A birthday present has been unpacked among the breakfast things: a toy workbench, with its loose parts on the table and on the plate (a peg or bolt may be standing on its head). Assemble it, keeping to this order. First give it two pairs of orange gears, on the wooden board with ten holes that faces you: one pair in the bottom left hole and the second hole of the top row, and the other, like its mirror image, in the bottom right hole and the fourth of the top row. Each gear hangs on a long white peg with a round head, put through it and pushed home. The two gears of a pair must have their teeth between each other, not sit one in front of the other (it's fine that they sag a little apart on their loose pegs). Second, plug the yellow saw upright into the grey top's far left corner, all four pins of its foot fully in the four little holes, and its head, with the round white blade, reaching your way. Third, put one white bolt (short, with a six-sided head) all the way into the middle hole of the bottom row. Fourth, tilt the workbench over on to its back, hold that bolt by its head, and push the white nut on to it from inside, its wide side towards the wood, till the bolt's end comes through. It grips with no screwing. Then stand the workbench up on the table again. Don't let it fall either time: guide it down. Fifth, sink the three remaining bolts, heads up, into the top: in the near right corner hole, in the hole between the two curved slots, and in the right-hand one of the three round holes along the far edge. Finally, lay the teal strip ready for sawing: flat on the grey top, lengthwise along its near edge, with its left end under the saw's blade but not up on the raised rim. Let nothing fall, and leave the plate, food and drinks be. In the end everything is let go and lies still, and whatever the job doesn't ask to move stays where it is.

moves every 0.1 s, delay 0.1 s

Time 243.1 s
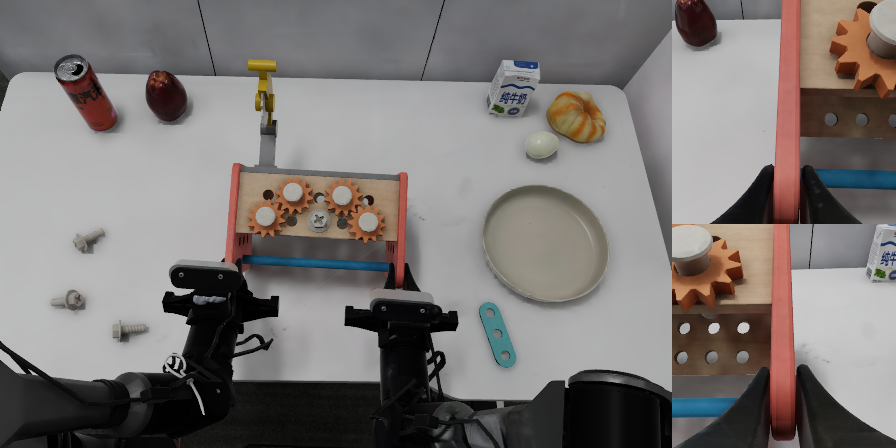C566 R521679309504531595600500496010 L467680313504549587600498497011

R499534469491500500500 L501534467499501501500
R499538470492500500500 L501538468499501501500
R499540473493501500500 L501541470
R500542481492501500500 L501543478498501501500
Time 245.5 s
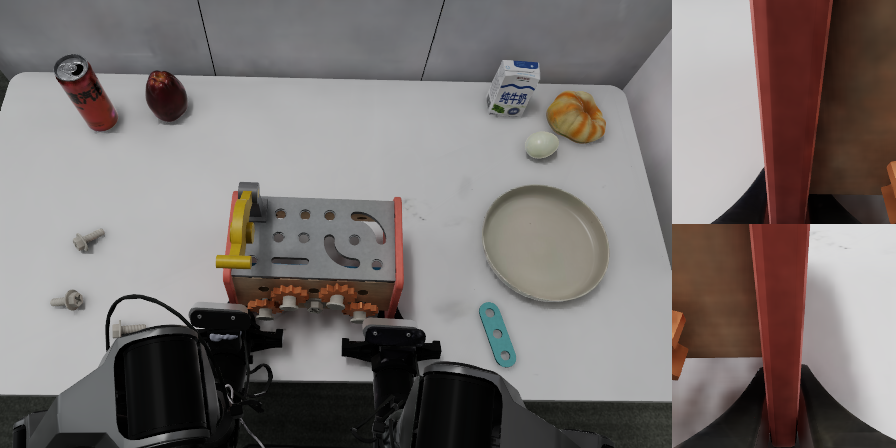C566 R521709306502544590600500498010 L466708311503549587600498497011

R499500506 L501508500
R499500505 L501507499
R499500505 L501507499
R498500504 L501507498497500501500
R499500504 L501507498497501501500
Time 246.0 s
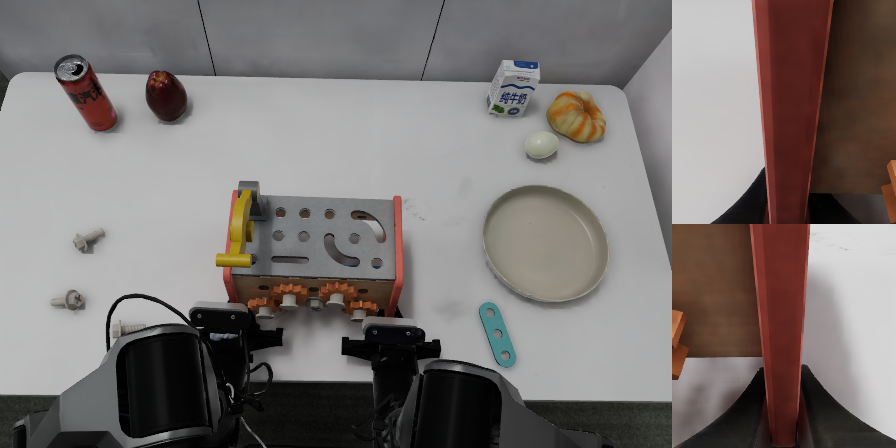C566 R521709307502544590600500498011 L466708312503548588600498498011

R499500502 L501507497497501501500
L501507497497501501500
L501506497497501501500
L501505498
R499500501500500501514 L500501499499500500514
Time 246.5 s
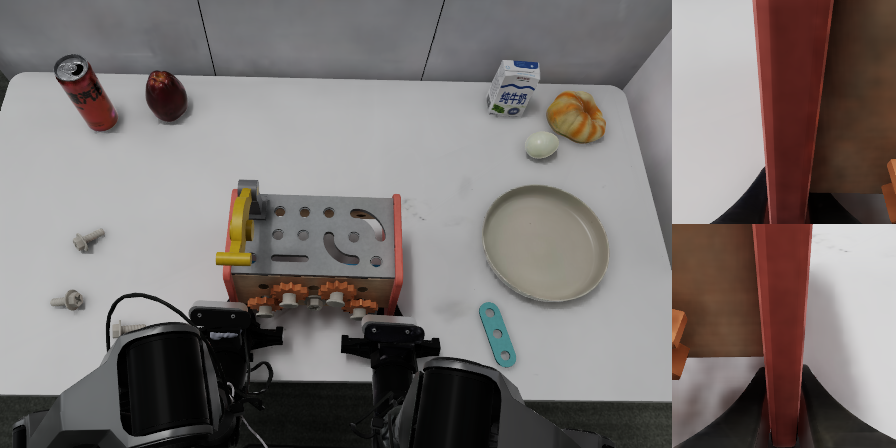C566 R521709308502544590600499498011 L466708312503548588600498498011

R499500501500500501514 L500498501501500500514
R500499500500500501508 L499496501502500501508
R501498499 L497492503504500502500
R502493488 L496485491503500502500
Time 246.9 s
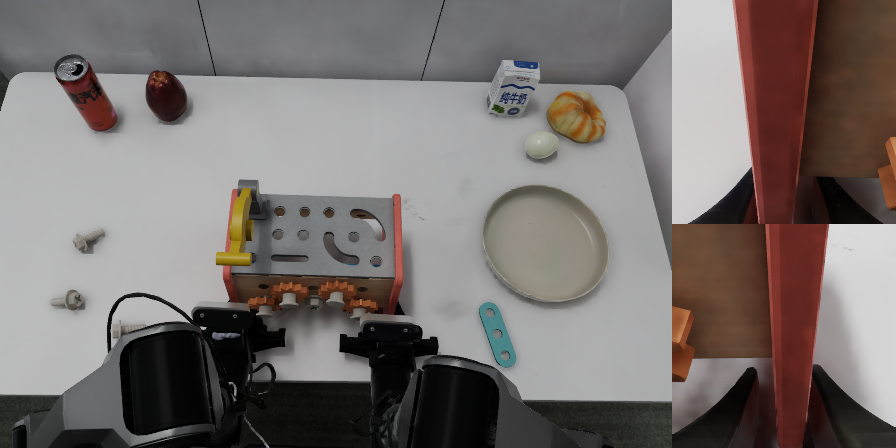C566 R520710308502544590600500498023 L467710311504551586600496498023

R502488477 L495479480503500502500
R501482469500498502500 L496474472503503502500
R500479468499496503500 L496473470502506502500
R492481470498497510500 L502482471498509498500
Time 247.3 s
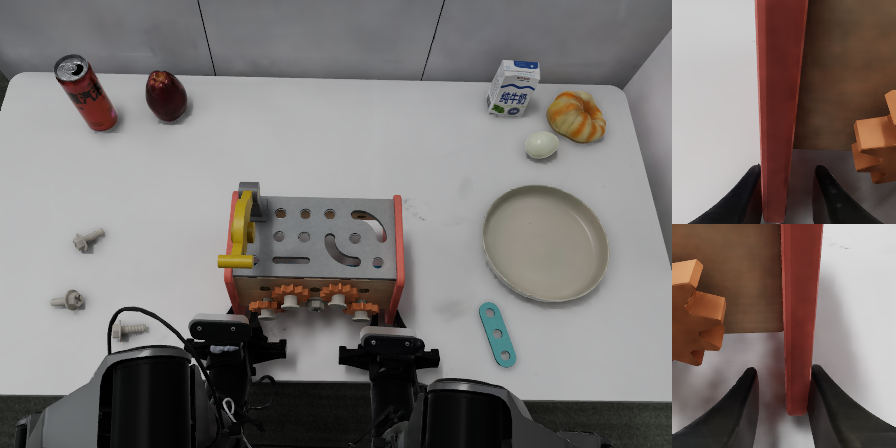C566 R520706300500544590600502499024 L468705304506551586600494497024

R484484472497498516500 L509491473493511495500
R478482474496499521500 L514491475491510489500
R472479475496499524500 L519487476491509484500
R467472478496498525522 L525480479492508479516
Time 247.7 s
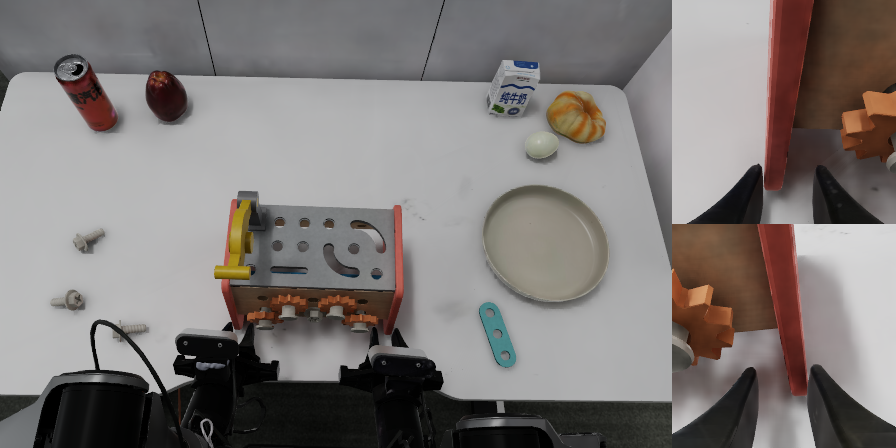C566 R518702293495548588598518495024 L468703296514558580599484494024

R461466481497496526522 L529474482494508476516
R465463488498497526511 L525469488496506476508
R474463494498500525500 L515469494497502477500
R477463504500503523500 L507470498497499478500
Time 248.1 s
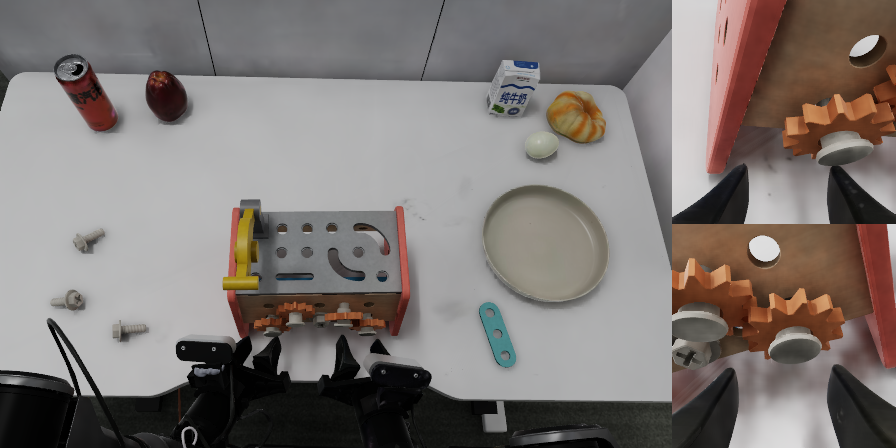C566 R506691289479546586589545498046 L479695291536558573589455492039

R479463513502505522500 L504471500497497479500
R485475521504507514500 L503472504496496479500
R492486526505508508500 L504472507496496479500
R498494519504506503500 L500481507499497487500
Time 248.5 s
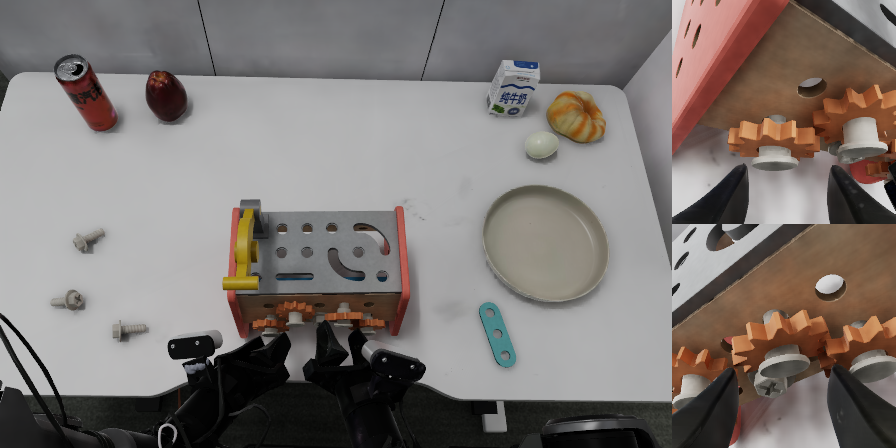C566 R500684294477541588579560493046 L482687291548553570574433500039

R500497510503503501500 L500485509499498490500
R502497506502502500500 L500487511500498491500
R502496505 L501486511499497491500
R502496504 L501487510500498492500
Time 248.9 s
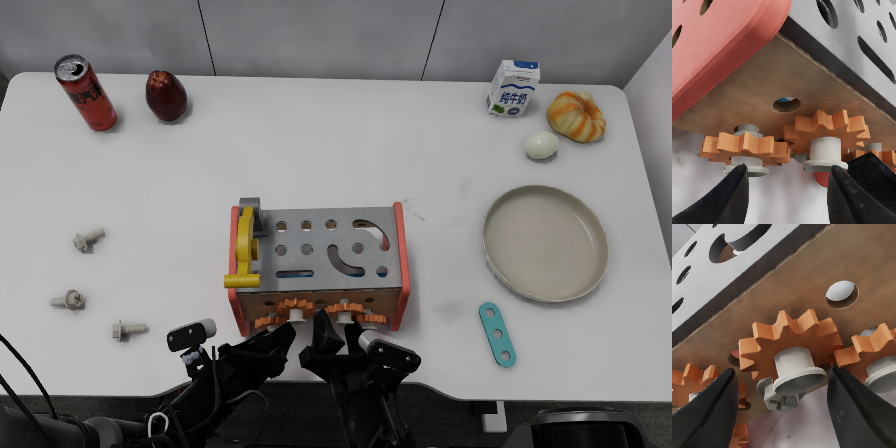C566 R500684296478540589579561492046 L484684293552551569565424506039

R502496503 L500490511502498496500
R502497502 L499493512503497498500
R501498501 L499495513503497499500
L498497513503497500500
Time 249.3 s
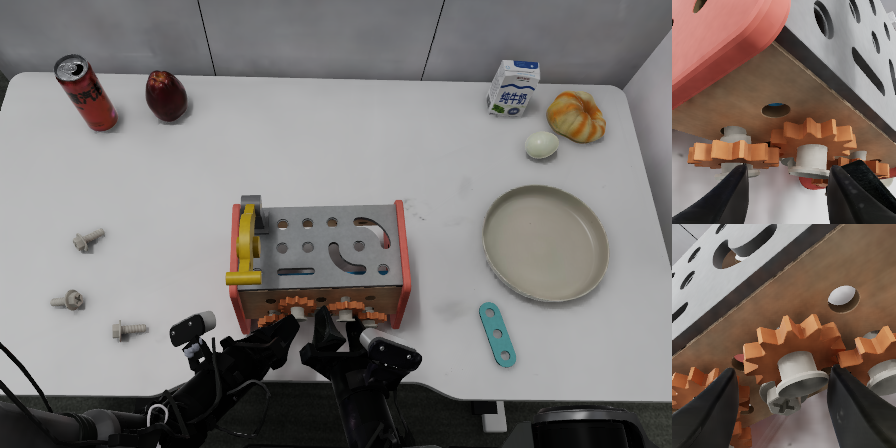C566 R501683296479539590579561492046 L485683295553549569561421510039

L498499513502497501500
L497499511502497502500
L496500508502498502500
L495500505503499503500
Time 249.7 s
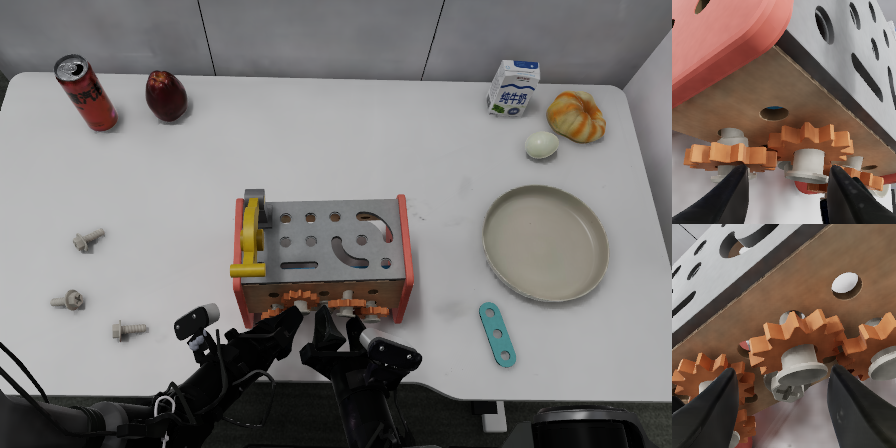C566 R501683296479539590579561492046 L486682297552549570560420511039

L494500504503499503500
L494500504503499503500
L494500504503499503500
L494500504503499503500
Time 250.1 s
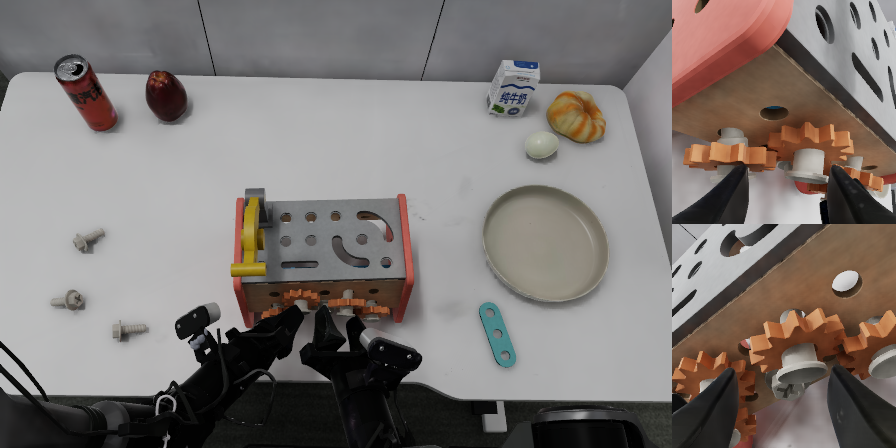C566 R501683296479539590579561492046 L486683297552549570560421511039

L495499504502499502500
L495499504502499502500
L495499503
L496499502
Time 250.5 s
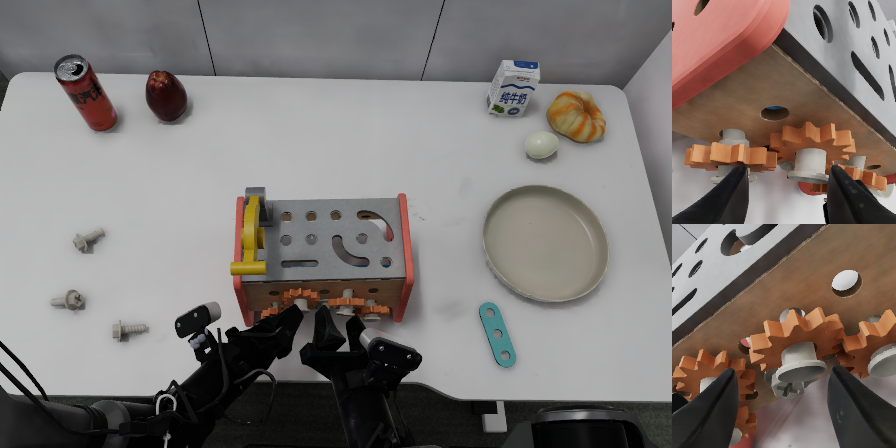C566 R501683296479539590579561492046 L486683298552549570562422510039

L497499502
hold
hold
hold
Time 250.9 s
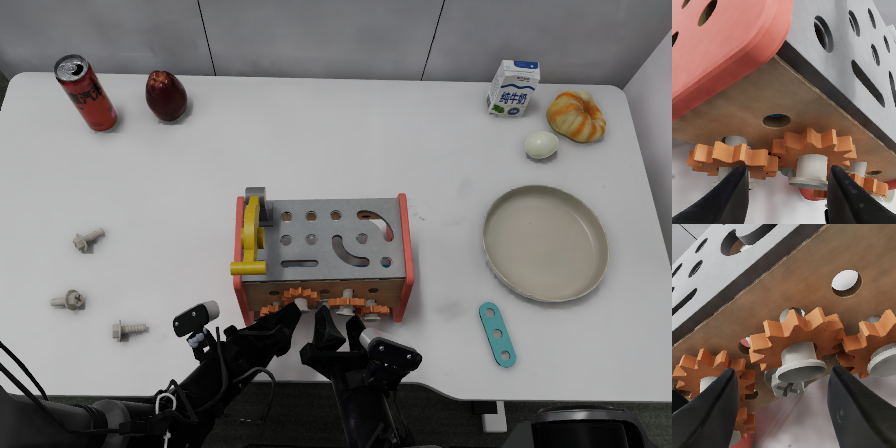C566 R501683296479539590579561492046 L485683299550549571562422510039

hold
L502499498
L502499498
R506501502500500499500 L508500499
R511501503500501498500 L513501499
R511501503 L513500499
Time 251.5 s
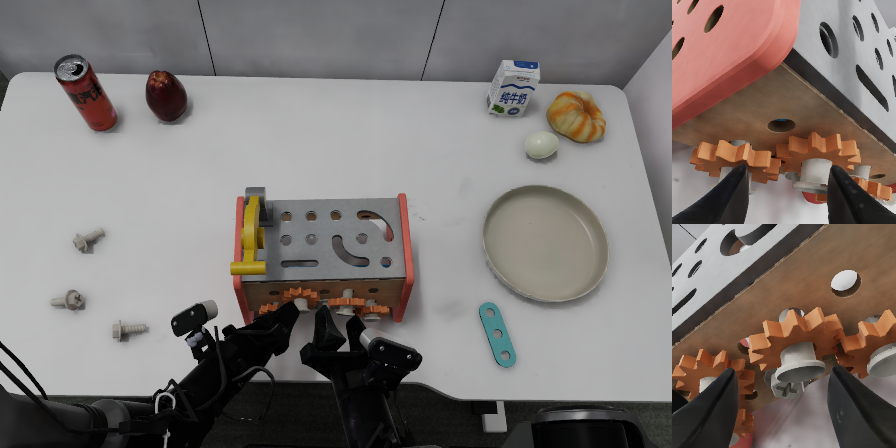C566 R501683297479539590579560492046 L485683299549549572562422510039

R512501505 L513500500
R512501506500502498500 L513501501
R510501506500502499500 L511501503499500499500
R505500506500502500500 L509502503
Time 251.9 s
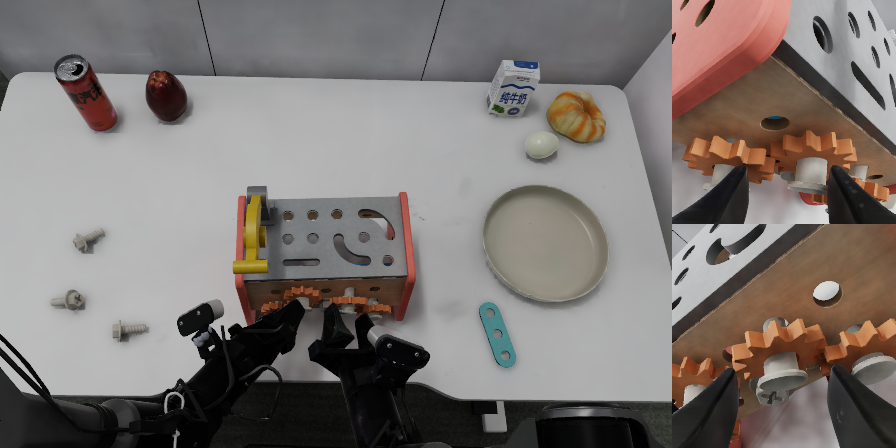C566 R504684298482539590580559491046 L487683299549548572562422510039

R504499506500502500500 L508502505499499499500
R503499507500503501500 L506501506
R502500507 L505502506499498499500
R501500507500503501500 L504502505
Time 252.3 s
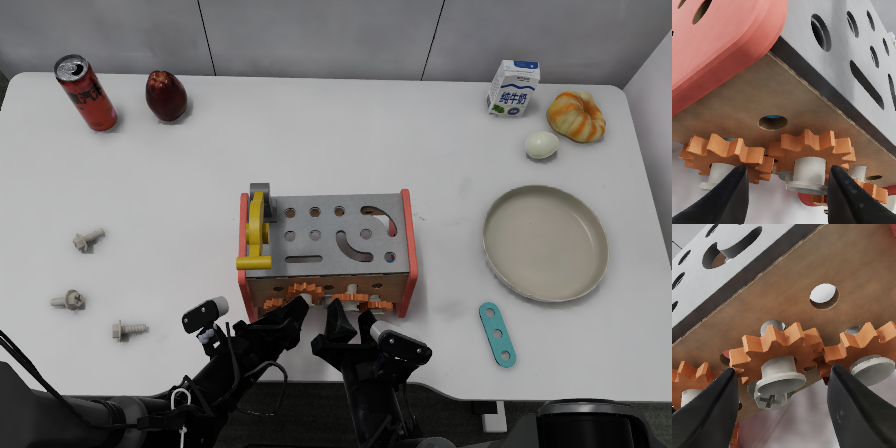C566 R505684299484539591580559489046 L487683301549548573561422511039

R501500506 L504503503
R501501505 L504503503
R501502503 L504503502
R501503502 L503503502
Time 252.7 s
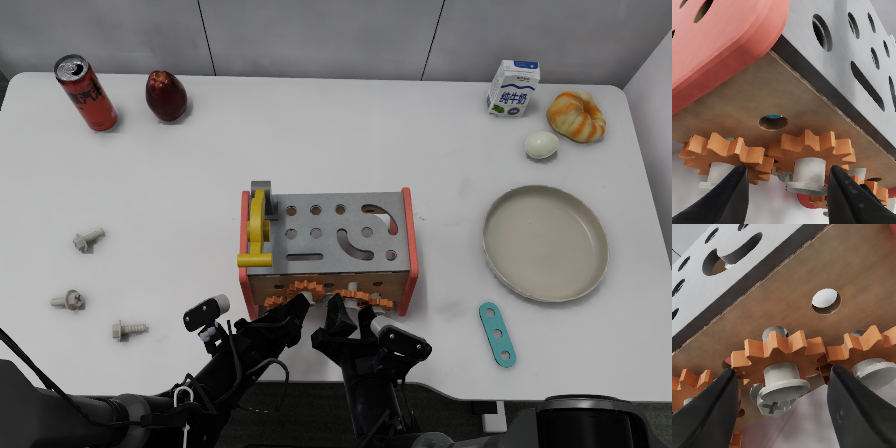C566 R505683301485539591579560487046 L488683301548548573561421511039

R501503502 L503503501
R500502502 L503503501
R500501502 L503503500
L502503500
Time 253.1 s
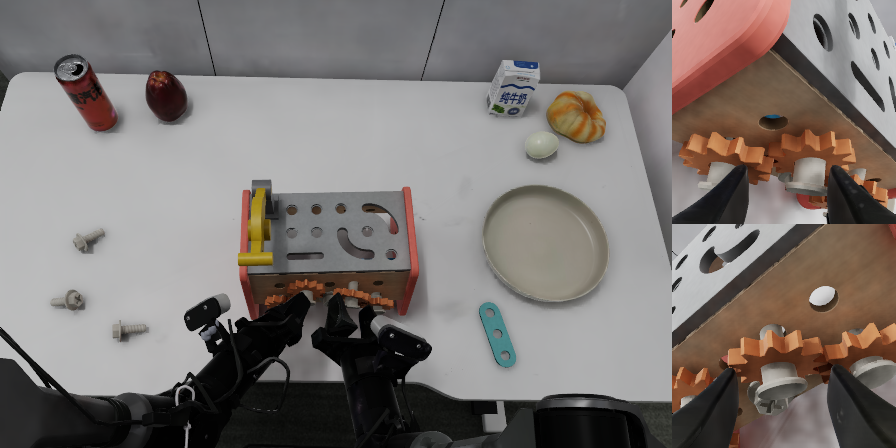C566 R505684301486539591579560487046 L488683302548548574561421511039

L502503500
L502503500
L502503500
L502503500
